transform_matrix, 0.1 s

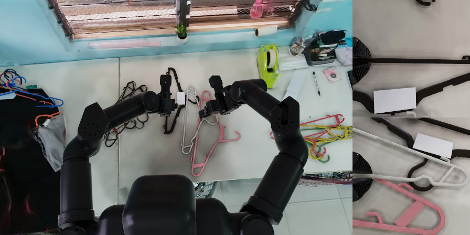R 516 -188 17, 8 44 -90, 24 -88 -41, 8. L 566 -19 19, 34 -2 -94, -10 -99 -1, 9. Camera 25 -39 1162, 39 -2 -92, -7 -100 -1
right matrix: 0.968 0.238 0.085 0.516 0.179 -0.882 0.436 -0.188 0.178 -0.407 -0.896 0.017; gripper: 0.008
left matrix: 0.936 -0.104 0.336 0.566 -0.102 -0.994 -0.022 -0.019 0.337 -0.014 -0.941 0.019; gripper: 0.009

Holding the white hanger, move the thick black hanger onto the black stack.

right matrix: 0.968 0.238 0.086 0.516 0.178 -0.881 0.437 -0.188 0.179 -0.408 -0.895 0.017; gripper: 0.000
left matrix: 0.931 -0.103 0.350 0.567 -0.128 -0.991 0.050 -0.017 0.341 -0.091 -0.936 0.034; gripper: 0.000
